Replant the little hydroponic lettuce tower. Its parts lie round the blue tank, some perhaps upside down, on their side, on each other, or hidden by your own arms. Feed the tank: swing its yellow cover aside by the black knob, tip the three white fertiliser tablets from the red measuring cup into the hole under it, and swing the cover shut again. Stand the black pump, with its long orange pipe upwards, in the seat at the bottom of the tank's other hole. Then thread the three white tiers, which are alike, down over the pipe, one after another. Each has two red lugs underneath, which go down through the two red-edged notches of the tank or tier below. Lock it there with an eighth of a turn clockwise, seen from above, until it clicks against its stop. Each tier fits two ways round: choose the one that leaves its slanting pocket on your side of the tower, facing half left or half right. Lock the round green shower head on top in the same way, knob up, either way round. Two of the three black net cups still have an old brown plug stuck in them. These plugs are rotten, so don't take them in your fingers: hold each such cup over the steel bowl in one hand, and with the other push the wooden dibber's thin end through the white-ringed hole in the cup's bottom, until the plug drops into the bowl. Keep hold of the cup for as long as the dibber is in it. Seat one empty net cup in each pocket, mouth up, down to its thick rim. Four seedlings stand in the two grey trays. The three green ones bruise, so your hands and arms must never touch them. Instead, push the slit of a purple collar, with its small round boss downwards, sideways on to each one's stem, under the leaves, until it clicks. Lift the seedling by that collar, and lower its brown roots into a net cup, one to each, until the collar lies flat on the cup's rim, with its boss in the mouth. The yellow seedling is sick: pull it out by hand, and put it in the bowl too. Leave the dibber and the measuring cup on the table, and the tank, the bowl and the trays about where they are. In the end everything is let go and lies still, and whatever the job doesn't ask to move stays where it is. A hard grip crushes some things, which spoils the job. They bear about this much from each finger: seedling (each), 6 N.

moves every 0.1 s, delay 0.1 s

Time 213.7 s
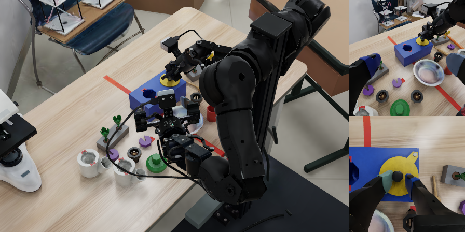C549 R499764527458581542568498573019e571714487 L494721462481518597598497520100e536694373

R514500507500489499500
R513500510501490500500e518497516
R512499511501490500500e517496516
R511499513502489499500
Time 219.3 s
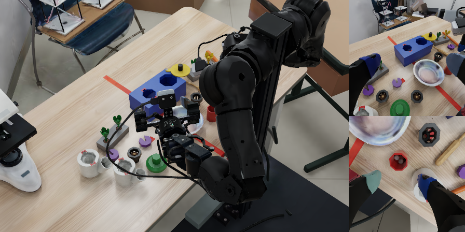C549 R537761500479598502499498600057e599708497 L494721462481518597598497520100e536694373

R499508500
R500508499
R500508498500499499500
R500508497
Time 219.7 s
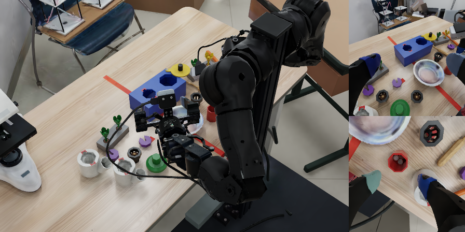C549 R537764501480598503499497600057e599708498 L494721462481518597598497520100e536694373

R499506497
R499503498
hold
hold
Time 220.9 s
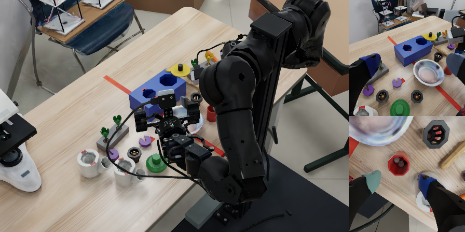C549 R536768500480598503498497600057e598709497 L494721462481518597598497520100e536694373

R498514499
R497511501
R498509501
R498508501
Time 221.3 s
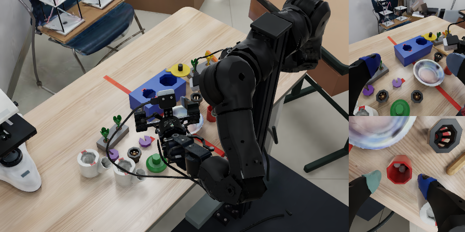C549 R536774499481598502498497600057e596710496 L494721462481518597598497520100e536694373

R498506501
R498506501
R498506501
R499505501
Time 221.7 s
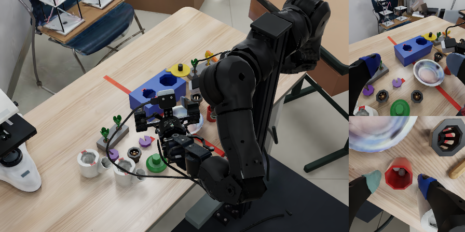C549 R535777499481598502498498600057e595710495 L494721462481518597598497520100e536694373

R499502501500500500460
R499501501500500500460
R499500501500500501460
R499500501500500501463
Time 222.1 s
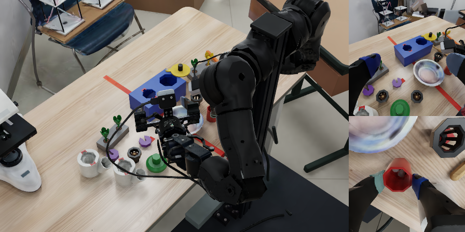C549 R535778499481598502498498600038e595710495 L494721462481518597598497520100e536694373

R500500500500500500463
R500500501500500500463
R501500501
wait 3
R501487500
R502475500500501499490
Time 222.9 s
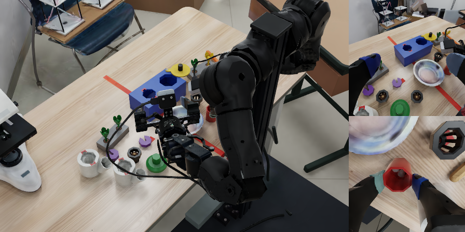C549 R535777499480598502497498600038e595710495 L494721462481518597598497520100e536694373

R513470494
R524472487500502501490
R534485482
R534494482499502500490
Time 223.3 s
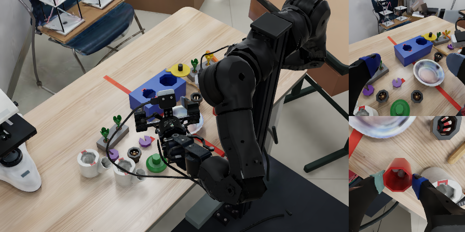C549 R541768496481598502499498600038e602707496 L494721462481518597598497520100e536694373

R535499483
R522499489
R524499498500502499490
R530498505500504500490
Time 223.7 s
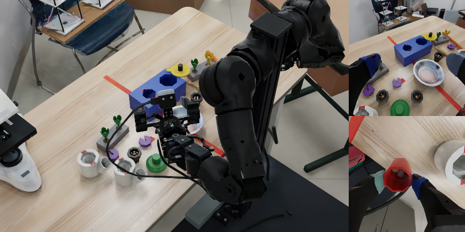C549 R553767490481598501501499600038e613701494 L494721462481518597598497520100e536694373

R540500506500505498490
R525500503500503499490
R522500510500503499490
R523499519500505500490
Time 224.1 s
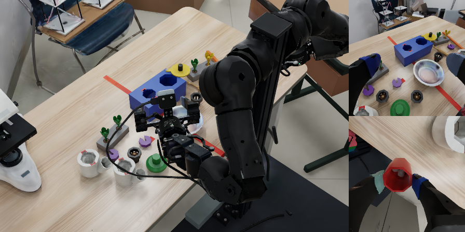C549 R564767492482598502506499600038e621692496 L494721462481518597598497520100e536694373

R532500526501505498490
R522500518501504498490
R523501519501504498490
R524500522500505500490
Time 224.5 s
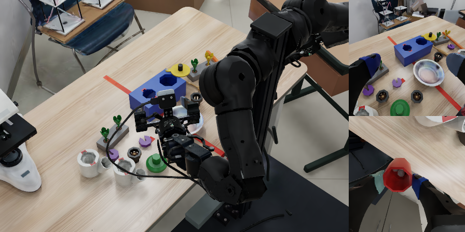C549 R573767499483598503513500599038e625682500 L494721462481518597598497520100e536694373

R532501529501505498490
R522501519501503498490e504483503
R519501521501503498490e503489501
R518501527500505500490
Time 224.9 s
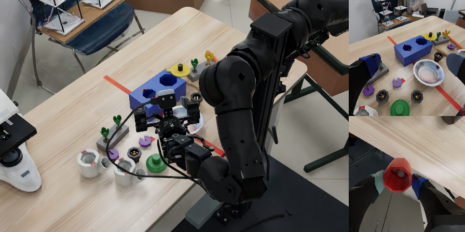C549 R582767508483599504519499598038e626673503 L494721462481518597598497520100e536694373

R523501535502506499490
R516501524502504498490
R505502524501503499490
R496502531
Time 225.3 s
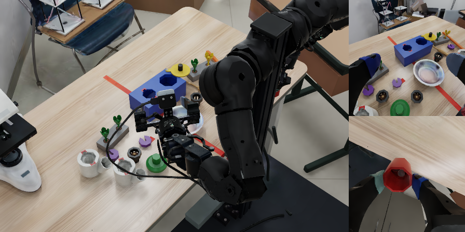C549 R588767517484599505525499597038e626670504 L494721462481518597598497520100e536694373

R493502542502503500490
R495501529502502500490
R492502524
R488504523501501500490
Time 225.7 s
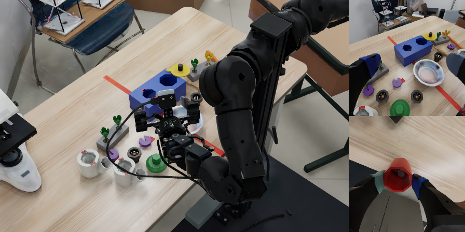C549 R586768529484599506527498596038e624674507 L494721462481518597598497520100e536694373

R485503527502502501490
R488503522
R492502517501501501490
R495506510
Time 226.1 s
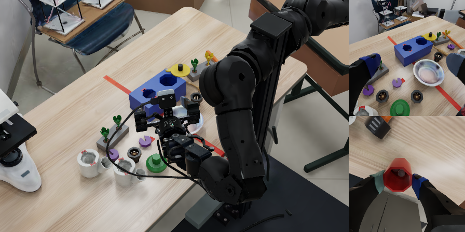C549 R581769537484598507529498596038e621680507 L494721462481518597598497520100e536694373

R498509504
R499510501
R499509502
R499508502
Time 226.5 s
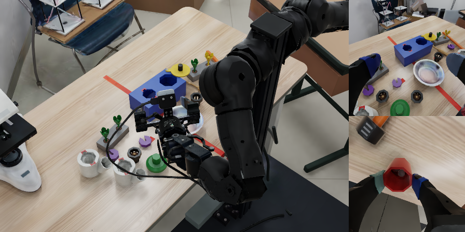C549 R581772539484598508529497596038e619684507 L494721462481518597598497520100e536694373

R499507502
R498507502
R498505501
R499503500
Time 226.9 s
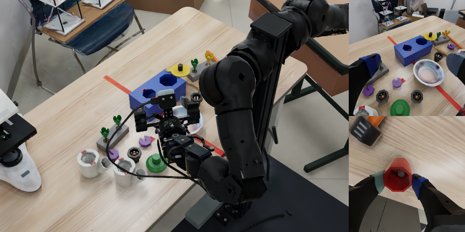C549 R581775540484598508529497596038e618687506 L494721462481518597598497520100e536694373

hold
hold
hold
R499502501501500501490
R499504501
